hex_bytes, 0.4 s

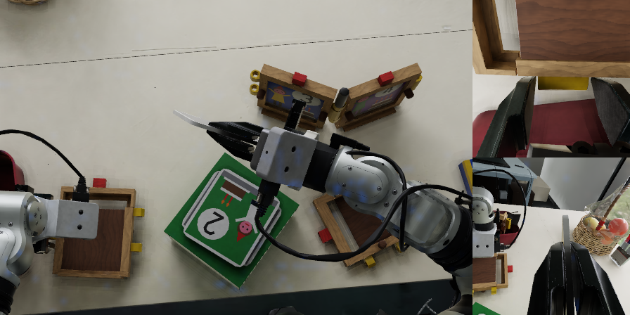R -20 641 216, -91 13 38, 32 -35 88, 4. L -276 921 159, -1 100 5, -3 5 -100, 46. Camera 946, 0 96 28, 100 0 0

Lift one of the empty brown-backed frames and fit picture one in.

800800800800800800FFF7FB8058057FE8008097F4
